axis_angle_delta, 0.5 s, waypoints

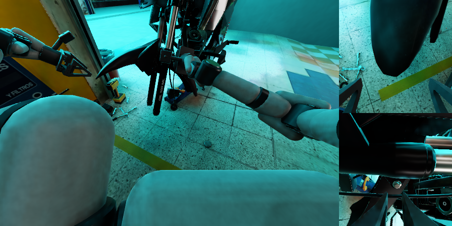R 628 30 589, 87 37 -33, 42 -18 89, 18. L 549 429 580, 40 -58 -71, -78 -62 6, 89. Base. Camera 67 62 819, 69 0 -73, 0 -100 0

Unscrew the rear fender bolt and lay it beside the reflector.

right position: 0.3 0.2 0.2; rotation: 0.37 -0.06 0.93 0.2; gripper: 1.8
left rotation: 0.42 0.27 -0.86 0.1; gripper: 9.0
base: 0.0 0.0 0.0
